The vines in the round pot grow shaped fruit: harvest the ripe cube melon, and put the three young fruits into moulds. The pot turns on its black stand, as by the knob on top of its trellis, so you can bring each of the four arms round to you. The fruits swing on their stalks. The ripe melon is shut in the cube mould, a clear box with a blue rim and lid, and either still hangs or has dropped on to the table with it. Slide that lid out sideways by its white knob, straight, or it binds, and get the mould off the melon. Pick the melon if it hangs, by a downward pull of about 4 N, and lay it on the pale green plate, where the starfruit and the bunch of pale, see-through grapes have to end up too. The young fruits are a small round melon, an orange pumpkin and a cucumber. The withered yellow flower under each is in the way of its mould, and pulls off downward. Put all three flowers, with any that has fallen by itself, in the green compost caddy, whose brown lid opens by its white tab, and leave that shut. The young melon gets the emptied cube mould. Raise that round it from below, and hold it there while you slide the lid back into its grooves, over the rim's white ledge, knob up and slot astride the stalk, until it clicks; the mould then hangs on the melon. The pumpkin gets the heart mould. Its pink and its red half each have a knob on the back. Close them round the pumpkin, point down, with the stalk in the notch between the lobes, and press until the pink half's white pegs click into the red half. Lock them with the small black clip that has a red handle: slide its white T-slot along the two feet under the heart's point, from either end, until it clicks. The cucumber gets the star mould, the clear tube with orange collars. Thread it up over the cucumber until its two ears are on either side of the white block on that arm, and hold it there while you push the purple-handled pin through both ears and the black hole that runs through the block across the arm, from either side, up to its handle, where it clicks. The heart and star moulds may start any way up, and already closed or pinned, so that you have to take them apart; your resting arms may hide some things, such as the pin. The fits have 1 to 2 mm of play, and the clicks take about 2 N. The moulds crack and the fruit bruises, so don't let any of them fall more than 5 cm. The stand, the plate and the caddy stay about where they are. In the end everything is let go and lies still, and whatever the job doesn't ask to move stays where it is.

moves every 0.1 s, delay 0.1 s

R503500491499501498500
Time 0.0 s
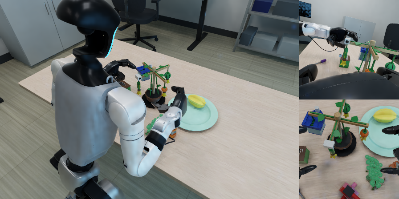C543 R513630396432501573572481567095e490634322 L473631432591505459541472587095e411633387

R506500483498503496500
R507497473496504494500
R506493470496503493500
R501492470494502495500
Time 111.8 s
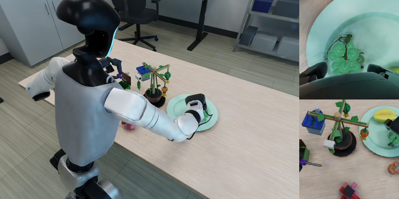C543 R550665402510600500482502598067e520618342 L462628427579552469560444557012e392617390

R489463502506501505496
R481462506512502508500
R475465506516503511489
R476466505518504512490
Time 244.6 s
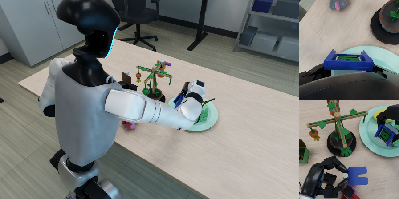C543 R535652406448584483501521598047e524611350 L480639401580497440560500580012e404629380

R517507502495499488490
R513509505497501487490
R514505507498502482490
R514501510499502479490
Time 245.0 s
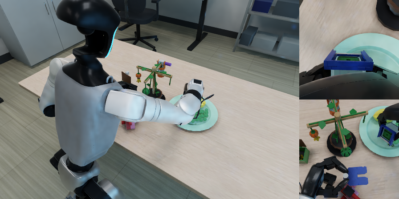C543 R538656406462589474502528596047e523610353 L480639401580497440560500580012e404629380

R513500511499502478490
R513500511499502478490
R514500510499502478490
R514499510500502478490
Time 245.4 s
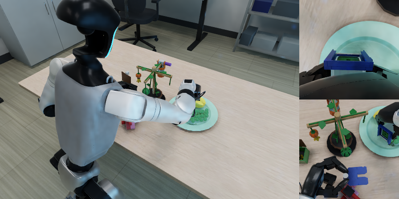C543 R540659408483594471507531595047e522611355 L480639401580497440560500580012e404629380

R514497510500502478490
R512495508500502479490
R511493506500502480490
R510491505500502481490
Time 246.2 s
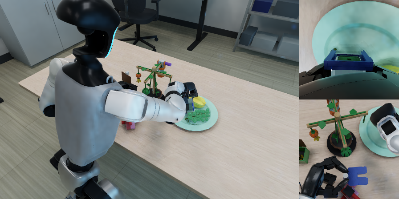C543 R542661411521592466519530594047e517615359 L480639401580497440560500580012e404629380

R506492502500502482490
R506492501500502482490
R507492500499502482490
R506492501499502482490
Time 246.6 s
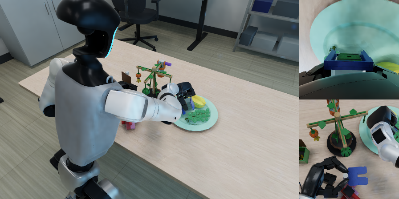C543 R541661411537586465524528593047e514616361 L480639401580497440560500580012e404629380

R506492501499502482490
R509490500500502485490
R513488499501502489490
R515486499501502493490
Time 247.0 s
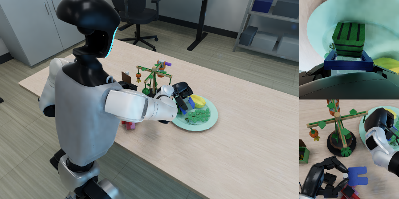C543 R542660411550578463528526592047e512618363 L480639401580497440560500580012e404629380

R517484499502502495490
R517482500502501496490
R516481502502501497490
R516481502502501497490
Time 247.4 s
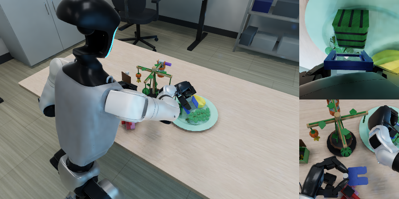C543 R545658410553576462529526592047e514617362 L480639401580497440560500580012e404629380

R516482502502502498490
R516482501503502498490
R516482501503502498490
R512484502503502498490
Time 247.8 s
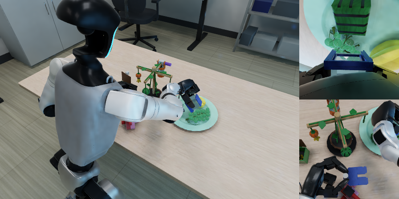C543 R549655410553576462529526592047e516615361 L480639401580497440560500580012e404629380

R509487503503502498490
R506489503503502498490
R506490503503502498490
R507490503503502498490
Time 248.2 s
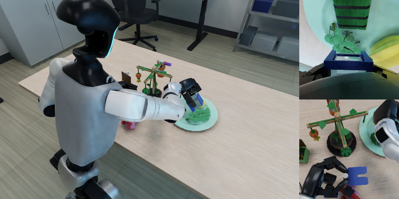C543 R550654410553576462529526592047e517614360 L480639401580497440560500580012e404629380

R507490502503502498490
R507490502503502498490
R507490502503502498490
R507490502502502498490
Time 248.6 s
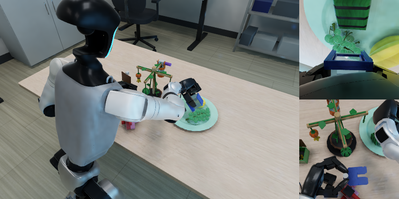C543 R550654410553576462528526592047e517614360 L480639401580497440560500580012e404629380

R507490502502502498490
R506493502502502498490
R505494501502502498490
R505494501
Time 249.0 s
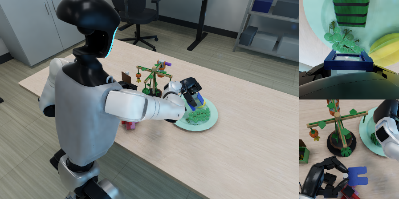C543 R551653410553576462529526592047e517614360 L480639401580497440560500580012e404629380

R503493503
R503494503
R503494503
R503494503
R503493502
R504493502
R503495502
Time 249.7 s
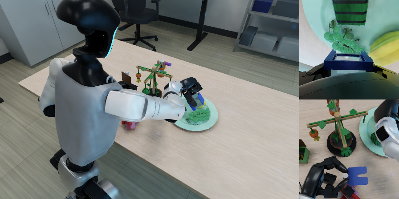C543 R551653410553576462530525592047e517614361 L480639401580497440560500580012e404629380

R503495501
R503495501
R503495502
R503495502
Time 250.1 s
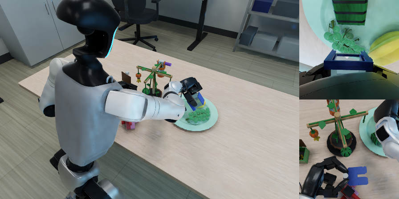C543 R551652410553576462530525592047e517614361 L480639401580497440560500580012e404629380

R503495502
R503495502
R503495502
R502497501
R501497501
R501497501
R501490501
R501482501
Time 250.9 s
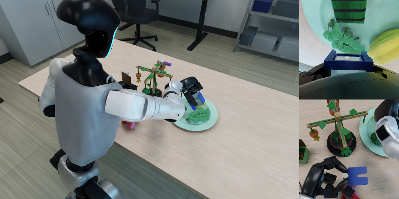C543 R551652410553576462531524592047e518613360 L480639401580497440560500580012e404629380

R500486493501502507490
R498496485500504514490
R494504480501506521490
R491508478500506523490
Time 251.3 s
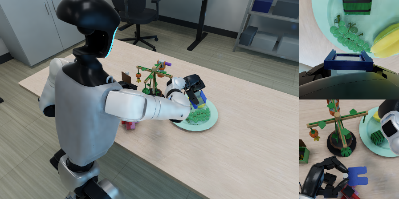C543 R552648407545580461531526591047e521610357 L480639401580497440560500580012e404629380

R489505478501505524490
R487501479502504524490
R483498480503503524490
R481495482504502524490
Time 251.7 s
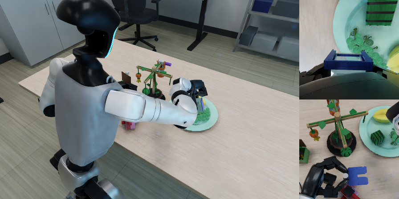C543 R548650399520589460528534590047e525609349 L480639401580497440560500580012e404629380

R478494484505500523490
R476493486506499523490
R472493489507499523490
R471492490508499523490
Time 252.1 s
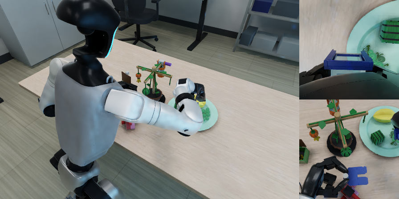C543 R541648393495593464519537591047e527608341 L480639401580497440560500580012e404629380

R471492492509500522490
R471492493510500522490
R472491495511501521490
R473490495511502521490
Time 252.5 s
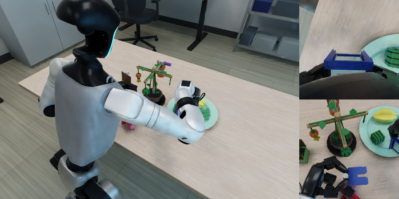C543 R531647389470591472510532594047e527608334 L480639401580497440560500580012e404629380

R473489495511503521490
R474488495511503521490
R476488495511505520490
R478487496511506520490
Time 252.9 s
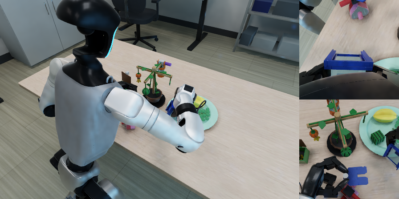C543 R522645387447583483507524597047e525609328 L480639401580497440560500580012e404629380

R479487496510507520490
R481487496510507520490
R482487495510508520490
R482487495510509520490
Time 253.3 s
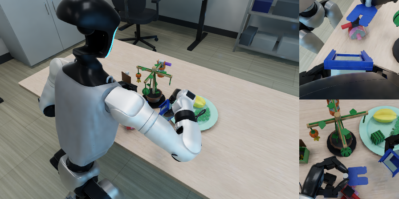C543 R515642385428570497511516598047e522612321 L480639401580497440560500580012e404629380

R484487495510509519490
R485487496510510519490
R487489496509510518490
R488490496509511518490
